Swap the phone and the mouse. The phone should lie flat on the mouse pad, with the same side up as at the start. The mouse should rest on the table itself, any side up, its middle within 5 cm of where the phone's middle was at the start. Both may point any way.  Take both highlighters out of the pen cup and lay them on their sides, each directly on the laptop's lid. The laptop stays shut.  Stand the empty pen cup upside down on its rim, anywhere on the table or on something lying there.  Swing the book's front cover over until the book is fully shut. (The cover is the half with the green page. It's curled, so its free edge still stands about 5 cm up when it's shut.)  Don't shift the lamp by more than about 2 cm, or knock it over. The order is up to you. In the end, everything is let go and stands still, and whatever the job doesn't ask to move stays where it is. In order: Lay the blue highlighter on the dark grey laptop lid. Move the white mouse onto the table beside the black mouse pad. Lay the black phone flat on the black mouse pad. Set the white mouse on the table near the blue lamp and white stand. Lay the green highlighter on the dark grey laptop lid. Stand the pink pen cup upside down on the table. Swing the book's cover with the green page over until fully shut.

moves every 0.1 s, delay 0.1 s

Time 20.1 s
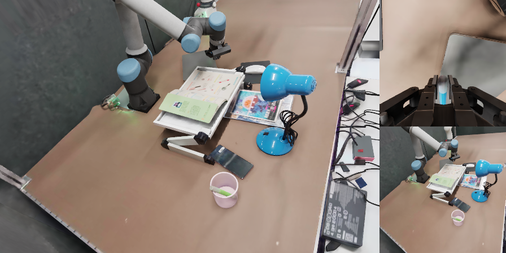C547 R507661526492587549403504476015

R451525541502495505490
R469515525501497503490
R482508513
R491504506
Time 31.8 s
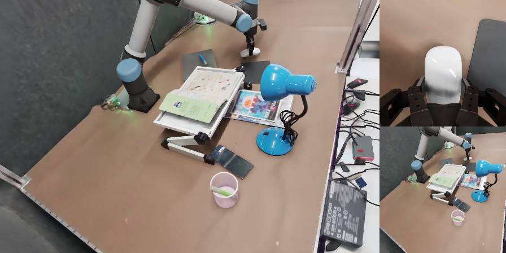C547 R560674544500600500499500400051

R498504501
R499503500
hold
hold
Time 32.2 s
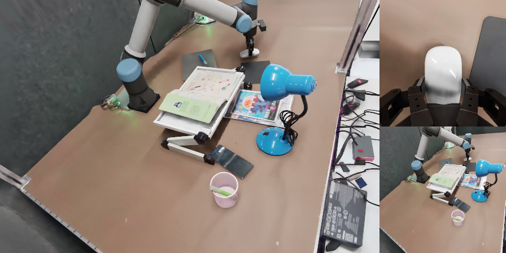C547 R559675545500600500499500400051

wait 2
R500505499
R500511499
R500514499
R500514499
R500512499
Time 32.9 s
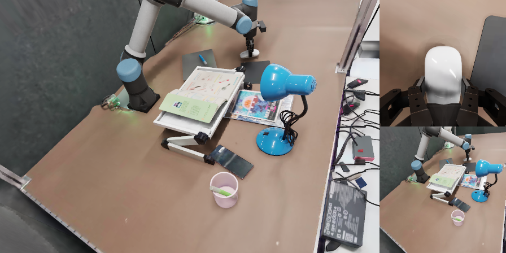C547 R559677545500600500499500400051

R500508499500500500524
R500505499500500500524
R500504499500500500524
R499503499500500500524
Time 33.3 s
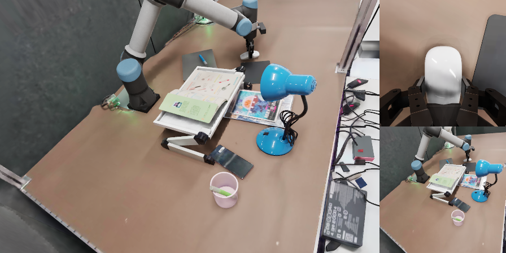C547 R560679545500600500499500400052

R498482495500499500533
R497462492500498500518
R493450475500495500510
R489443461500492500510
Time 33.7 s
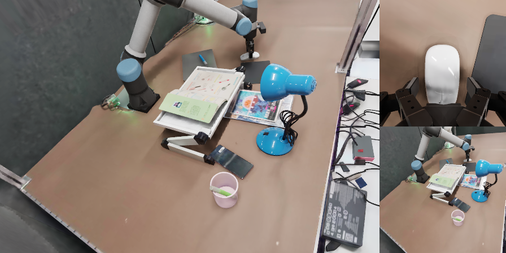C547 R559677544500600500500500400078

R485442447500489500500
R482443439500487500500
R481445434500486500500
R480446432500485500500
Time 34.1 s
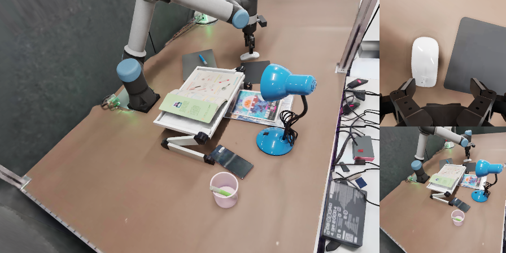C547 R556664533499600500508500400085

R479446432500485499500
R479446431500485499500
R484458448500489499500
R488470464500492499500
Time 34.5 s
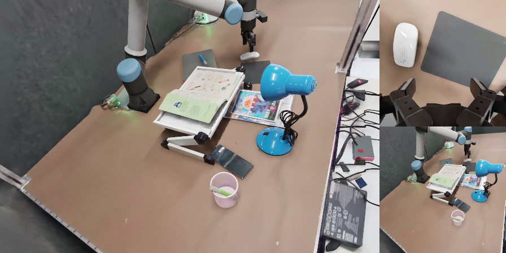C547 R552652517499600500521500402085

R493482479500496500500
R496489489
R498493494
R499495497
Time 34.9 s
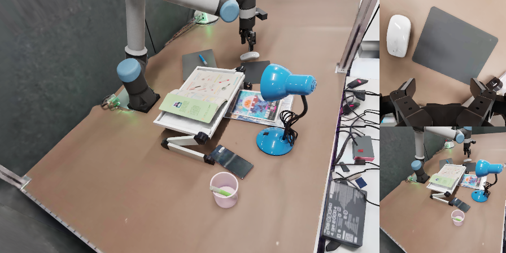C547 R550647511499600500525500403085

R499495498
R500497500
R500498500
hold
